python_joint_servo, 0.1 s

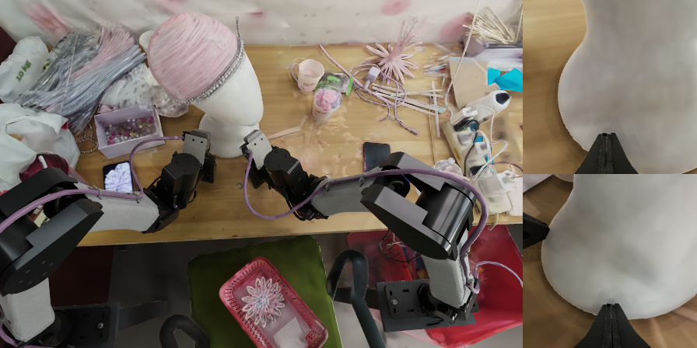R joints 49 130 60 43 10 5, 379 -9 21, 71 54 -45, 61 -79 0, 0. L joints -45 124 50 46 -22 -13, 398 94 29, 85 -31 -43, -33 -94 2, 0. Camera 57 0 723, 35 -6 -94, -7 -100 4
right.servo_j([0.853, 2.273, 1.050, 0.748, 0.182, 0.092])
right.gripper.move(0.000)
left.servo_j([-0.779, 2.172, 0.879, 0.807, -0.390, -0.226])
left.gripper.move(0.000)

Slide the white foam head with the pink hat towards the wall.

right.servo_j([0.796, 2.317, 1.101, 0.740, 0.094, 0.040])
left.servo_j([-0.755, 2.262, 0.996, 0.734, -0.358, -0.189])
